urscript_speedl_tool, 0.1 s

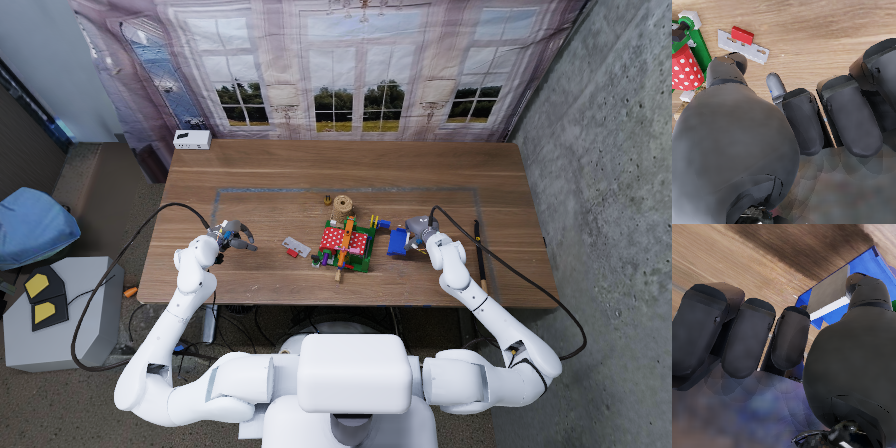R 263 1222 610, 4 100 -1, -22 0 -98, 41, tips -69 -135 234, -66 -187 235, -26 -135 139, -12 -143 129, 5 -151 122. L -254 1154 557, 40 90 -17, -44 36 82, 25, tips -68 151 218, -67 184 218, -32 147 125, -13 153 117, 9 153 118. Camera 1335, 1 88 48, 100 -1 0

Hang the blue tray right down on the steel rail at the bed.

speedl(in_tool([-0.139, 0.079, 0.032, -0.03, -0.04, -0.01]), a=5) # right
rq_move(255) # right
set_thumb([0.000, 0.000, 0.000]) # right
set_index([0.000, 0.000, 0.000]) # right
set_middle([0.000, 0.000, 0.000]) # right
set_ring([0.000, 0.000, 0.000]) # right
set_little([0.000, 0.000, 0.000]) # right
speedl(in_tool([0.000, 0.000, 0.000, 0.00, 0.00, 0.00]), a=5) # left
rq_move(183) # left
set_thumb([0.000, 0.000, 0.000]) # left
set_index([0.000, 0.000, 0.000]) # left
set_middle([0.000, 0.000, 0.000]) # left
set_ring([0.000, 0.000, 0.000]) # left
set_little([0.000, 0.000, 0.000]) # left
